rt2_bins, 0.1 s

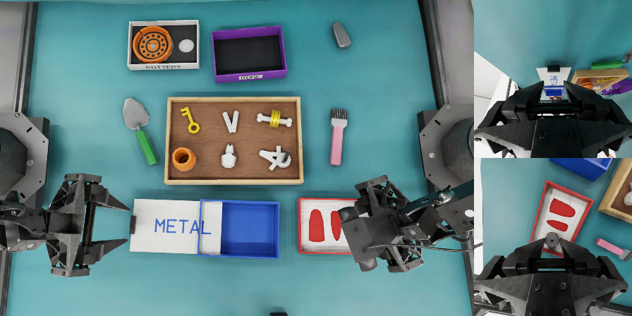R -134 -233 36, -9 26 -96, 96 29 -2, 35. L -122 203 86, -4 -50 -87, 100 -6 -1, 47. Camera -128 -3 673, 20 0 -98, -2 -100 0

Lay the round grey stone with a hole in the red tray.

0 128 128 128 128 128 128 255 128 128 128 128 128 128 65
